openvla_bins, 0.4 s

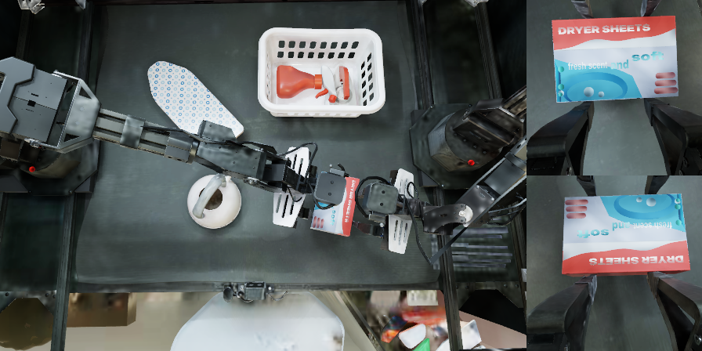R 197 71 712, -58 4 81, 20 -96 20, 48. L 103 48 724, 55 29 78, -22 95 -20, 51. Camera 806, 0 -20 -98

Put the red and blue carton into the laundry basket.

125 86 116 128 128 125 199 124 88 115 128 126 125 204
